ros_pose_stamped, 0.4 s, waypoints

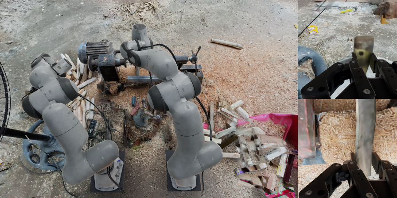R 649 48 201, -10 10 -99, 1 100 10, 32. L 456 769 186, -47 81 -36, 86 51 1, 25. Camera -35 -33 1245, 38 0 -92, -1 -100 -1
right_pose: {position: {x: 0.6487, y: 0.0484, z: 0.2014}, orientation: {x: -0.002, y: -0.998, z: -0.049, w: 0.049}}
right_gripper: {position: 0.0323}
left_pose: {position: {x: 0.4564, y: 0.7695, z: 0.1861}, orientation: {x: -0.409, y: -0.716, z: -0.284, w: 0.489}}
left_gripper: {position: 0.0250}

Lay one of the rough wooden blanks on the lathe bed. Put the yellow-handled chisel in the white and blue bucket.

right_pose: {position: {x: 0.6488, y: 0.0482, z: 0.2015}, orientation: {x: -0.002, y: -0.998, z: -0.049, w: 0.049}}
right_gripper: {position: 0.0004}
left_pose: {position: {x: 0.4565, y: 0.7706, z: 0.1822}, orientation: {x: -0.409, y: -0.714, z: -0.283, w: 0.492}}
left_gripper: {position: 0.0003}
